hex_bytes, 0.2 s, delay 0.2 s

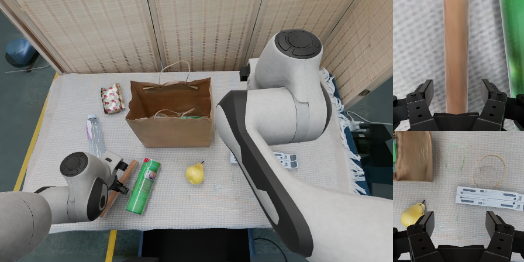R 153 571 286, 0 100 10, 100 0 3, 61. L -312 863 146, 0 100 0, 89 0 -46, 56. Camera 903, 0 91 40, 100 0 0

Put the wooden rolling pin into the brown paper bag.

80080080080080080049A8037FE844800800800575
